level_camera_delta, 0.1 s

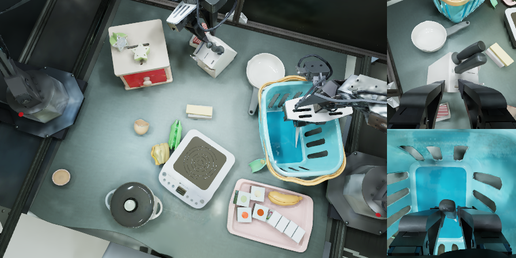R 290 645 170, -1 100 2, 100 1 7, 14. L 44 582 392, 46 81 -36, -66 4 -75, 20. Camera 719, 1 97 23, 100 -1 0

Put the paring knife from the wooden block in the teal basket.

R506519501496502497486 L497507499500501502499
